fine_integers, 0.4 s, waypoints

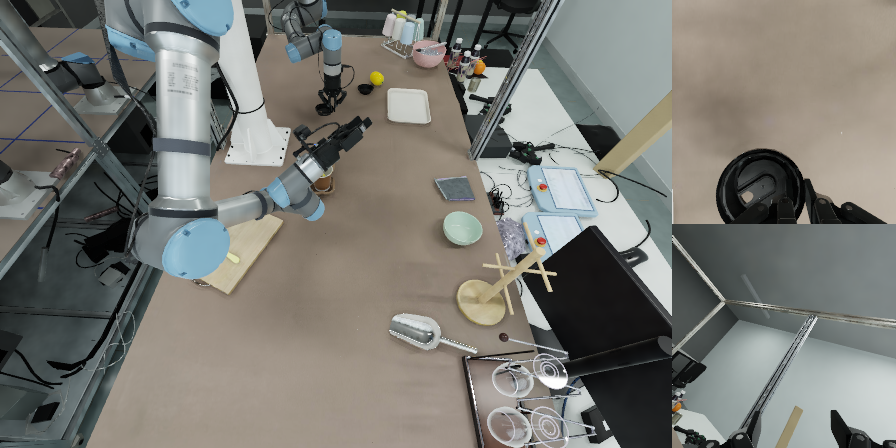R 452 -387 435, 73 55 41, 32 -80 50, 75. L 329 177 96, 0 -3 -100, 100 0 0, 17. Camera 413 -1070 914, -3 57 -82, 100 6 1
45237,-38660,43530,-13635,-9696,-25969,7479,32897,17746,9553,22007,22111,-273,1685

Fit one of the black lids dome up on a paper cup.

45227,-38670,43521,-13631,-9696,-25967,7410,31172,5453,21897,16735,21797,-5750,0
